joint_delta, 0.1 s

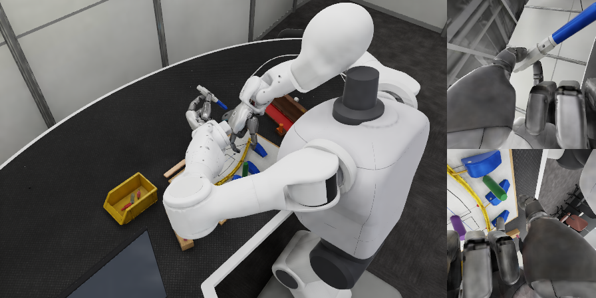R joints 98 -32 -22 91 -81 24 11, 362 1 143, -44 9 -89, -68 -68 27, 42, tips -56 -70 198, -52 -122 198, -28 -79 95, -8 -80 88, 11 -87 81. L joints 83 -53 -7 107 16 -29 14, 519 40 335, 33 -90 28, 73 5 -68, 17, tips -46 86 188, -47 114 190, -26 85 90, -5 87 85, 13 92 75. Camera -201 729 1111, 47 -50 -73, -73 -68 0

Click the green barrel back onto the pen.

R528502469601375439412503t500500500i500500500 L500500500500500500500483t500500500
